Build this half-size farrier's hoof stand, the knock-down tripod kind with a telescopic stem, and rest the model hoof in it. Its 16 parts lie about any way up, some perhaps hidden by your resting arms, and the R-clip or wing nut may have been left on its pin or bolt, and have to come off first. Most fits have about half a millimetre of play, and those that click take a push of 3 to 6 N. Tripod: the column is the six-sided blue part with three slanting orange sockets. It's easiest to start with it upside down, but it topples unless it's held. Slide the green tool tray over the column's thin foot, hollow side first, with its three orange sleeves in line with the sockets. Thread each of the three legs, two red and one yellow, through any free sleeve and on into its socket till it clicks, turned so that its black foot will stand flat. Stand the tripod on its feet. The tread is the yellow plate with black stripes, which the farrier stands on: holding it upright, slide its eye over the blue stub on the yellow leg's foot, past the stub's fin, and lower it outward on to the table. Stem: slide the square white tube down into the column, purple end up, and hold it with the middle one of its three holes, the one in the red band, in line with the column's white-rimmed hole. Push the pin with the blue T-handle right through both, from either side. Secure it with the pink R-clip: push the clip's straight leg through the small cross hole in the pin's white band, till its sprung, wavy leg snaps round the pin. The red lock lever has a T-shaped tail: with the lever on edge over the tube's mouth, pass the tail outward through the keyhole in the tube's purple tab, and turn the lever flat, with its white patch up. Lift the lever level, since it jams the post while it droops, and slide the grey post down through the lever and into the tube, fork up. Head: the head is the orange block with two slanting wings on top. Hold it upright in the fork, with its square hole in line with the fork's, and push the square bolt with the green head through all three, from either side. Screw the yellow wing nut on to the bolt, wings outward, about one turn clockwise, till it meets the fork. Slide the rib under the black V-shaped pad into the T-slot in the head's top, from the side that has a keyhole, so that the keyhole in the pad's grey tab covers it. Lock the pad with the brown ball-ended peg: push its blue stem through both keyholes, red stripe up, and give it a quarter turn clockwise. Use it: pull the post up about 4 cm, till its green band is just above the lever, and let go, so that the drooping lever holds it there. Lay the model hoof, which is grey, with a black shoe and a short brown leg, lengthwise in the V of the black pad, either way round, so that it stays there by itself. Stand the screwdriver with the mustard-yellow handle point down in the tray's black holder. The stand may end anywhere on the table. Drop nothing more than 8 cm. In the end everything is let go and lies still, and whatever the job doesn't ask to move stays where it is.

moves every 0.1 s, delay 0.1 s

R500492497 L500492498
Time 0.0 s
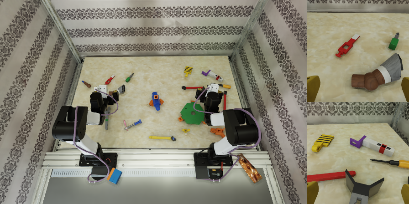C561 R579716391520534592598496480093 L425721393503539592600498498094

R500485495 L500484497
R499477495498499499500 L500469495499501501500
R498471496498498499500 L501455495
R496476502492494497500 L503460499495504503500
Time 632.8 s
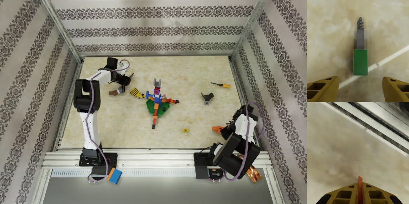C561 R598732324500600500413500451005 L448734424528584546587498450050

L505514511502498500500
L505514510502498500500
L506514511502498500500
L505511509502497500500
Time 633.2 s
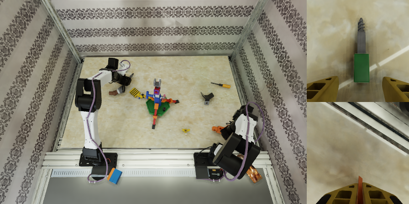C561 R598732324500600500413500451005 L448736425528584546586498450050

L505509508502497500500
L504507507502497500500
L503507507502497500500
L503507506502498500500
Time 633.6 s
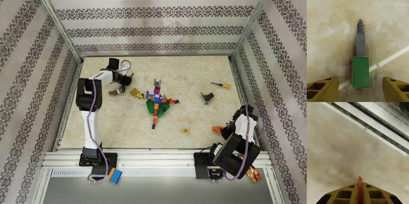C561 R598732324500600500413500451005 L449737426528584546586498450050

L503507506
L502507505
L501504503
L500501502
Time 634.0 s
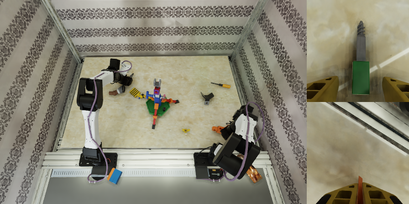C561 R598732324500600500413500451005 L450739427528584547587499451050

hold
hold
hold
hold
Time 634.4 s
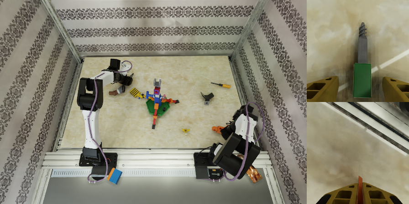C561 R598732324500600500413500451005 L450739428527583548587499452050

L500500499500500500460
L500500499500500500460
L500500499500500500469
L500500499500500500482
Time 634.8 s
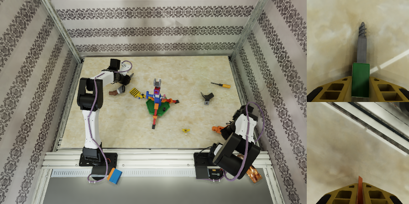C561 R598732324500600500413500451005 L450739428527583548587499452019

L500500499500500500482
L500500499500500500482
L500493499
L500485499
L500478499
L500471498
L500471499
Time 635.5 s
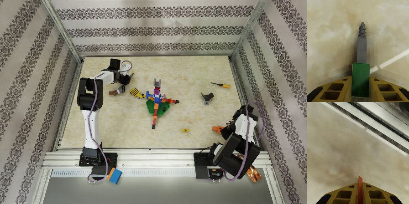C561 R598732324500600500413500451005 L450738428527584548587499452019

L500473498
L500475498
L500475498
L500475499
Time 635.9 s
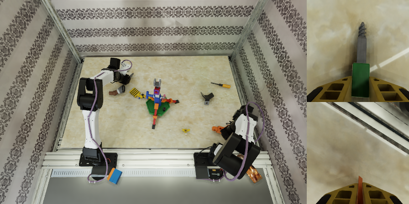C561 R598732324500600500413500451005 L450738427527584546587498452019

L500475500
L501477501
L501483502
L500495500
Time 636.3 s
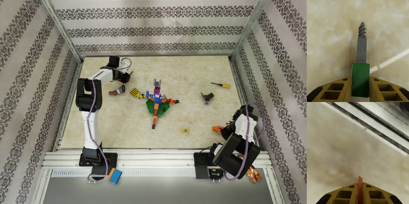C561 R598732324500600500413500451005 L450732428527583548587499452019

L500504498
L499507497
L499506498
L500506499
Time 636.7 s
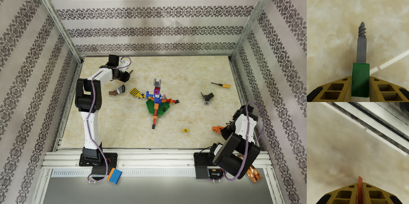C561 R598732324500600500413500451005 L450730428527583549587499452019

L500506499
L500505499
L500505499
L500505499
L500505499
R502499503500498498497 L501502496501502501490
R504497507500495496497 L502498494504504503490
R509492518502488491497 L505488485511510506490
R515487528503481485497 L508473481520515509490
R520480539505475478497 L512450480531522512490
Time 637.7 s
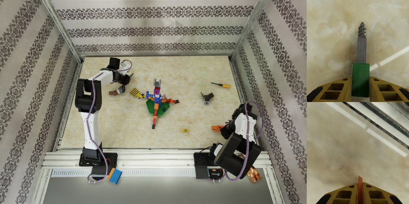C561 R598731327502600501416503446005 L450734422527585546586501449019

R522475546505471474497 L515434485540526514490
R519470552506470471497 L515431486544528515490
R517466555508471470497 L515434485545529516490
R511462556509472469497 L515439483544529517490
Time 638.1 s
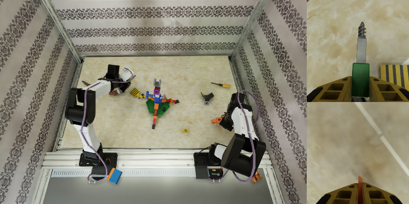C561 R600724341521597511439522424005 L454721411531573561570526434019

R507459557510474469497 L515440482544529517490
R499455559512475470497 L517438479544530517490
R494452559514477470497 L520436477544531516490
R487448557515478471497 L522435474544532516490
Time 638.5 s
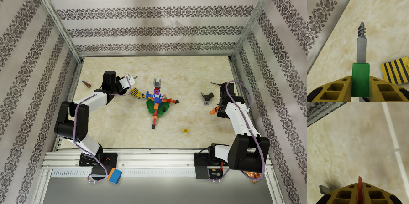C561 R597713357537588529472540413005 L456709402538555574546558433019

R483444555517480471497 L524436470544533516490
R476441551518482473497 L524438467543533516490
R472438548520484474497 L524440465543533516490
R466436542521485476497 L524442463543533516490
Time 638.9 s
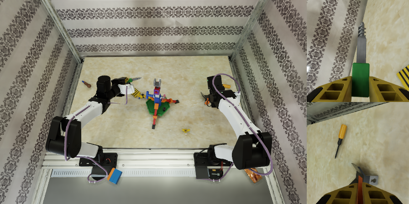C561 R586700373544574550506554416005 L461693393553535578518584450019

R463434538522487477497 L524445461542532517490
R459432531523489479497 L526453468538529516490
R457431527523491481497 L528459475534526514490
R455430518524493483497 L527472486526520510490
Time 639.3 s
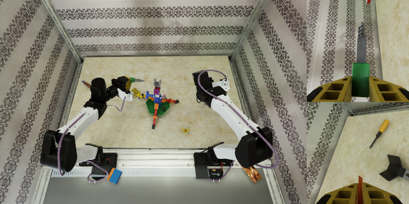C561 R570684383543556571534563430005 L467679384569519570495598479019

R454430512524494485497 L524476493520515507490
R453431504524495488497 L517477499516510503490
R454431498523497490497 L511480501513506501490
R454433493522498492497 L507483500510505500490
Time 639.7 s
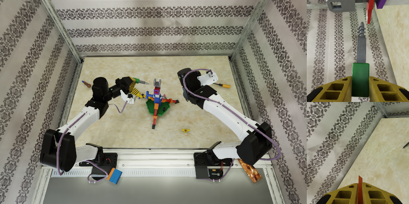C561 R551668385536537586552568448005 L473677382576516563486599492019

R454436490522499494497 L505484500509504500490
R451443489520499495497 L505485500508504500490
R449448490518499496497 L505485500508504500490
R446454490516498497497 L504486501507503499490
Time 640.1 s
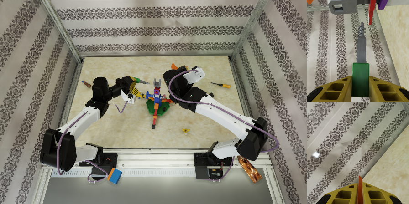C561 R532653382528520594562571466005 L473676382577515563485599495019

R444458489515498497497 L503490500505503499490
R453471488513499498497 L502495500503502500490
R461483488511500500497
R479492491508502502497
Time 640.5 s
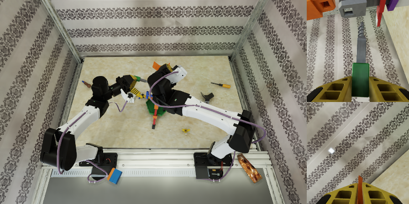C561 R511646379520508598569570480005 L475672382579511561486599501019

R491497494506504503497
R500499497504504503497 L499502501
R503501498503504502497 L499502501
R502503498502503501497 L499502501
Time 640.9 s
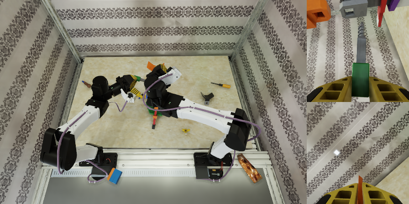C561 R507644377519503598568571484005 L475672382579510561486599502019

R502504498502503501497
R502504498501503501497
R502505498501503500497
R501503498
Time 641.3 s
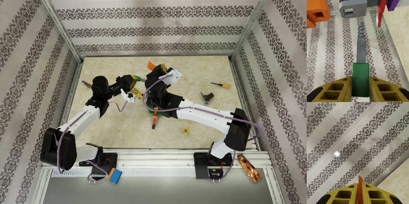C561 R507644377520502598568572484005 L475672382579510561486599502019

R500503498
hold
hold
hold
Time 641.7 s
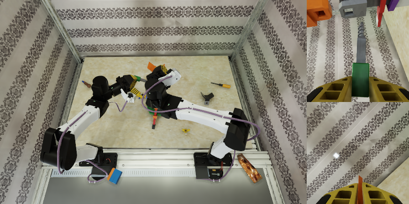C561 R508644377522502597567572483005 L475672382579511561486599502019

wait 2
R501501500
R502502500499500501497
R504503500
R505504500
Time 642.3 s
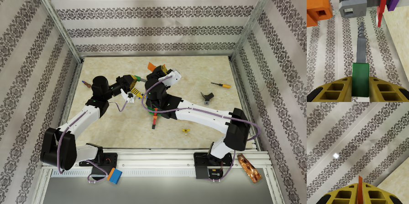C561 R508645377522502597567572483005 L475672382579511561486599502019

R504506499
R504507499
R503503499
R503500499
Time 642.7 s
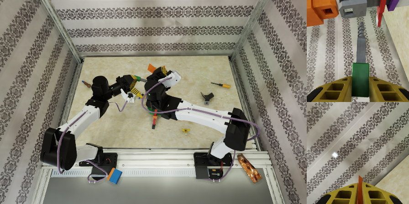C561 R508647377522502597568571483005 L475672382579511561486599502019

R503497499
R503497499
R503497499
R503497499
R503497499
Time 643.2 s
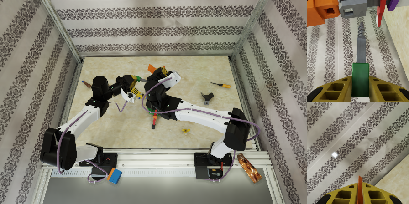C561 R508648377522502597568571483005 L475672382579511561486599502019

R503497499
R503497499
R503497499
R503497499
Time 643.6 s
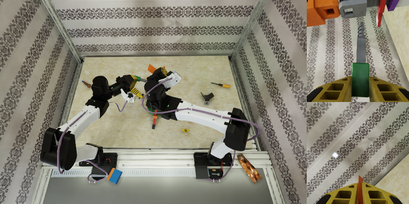C561 R508648377522503597567572483005 L475672382579511561486599502019

R503497499
R502497499
R501498500
hold
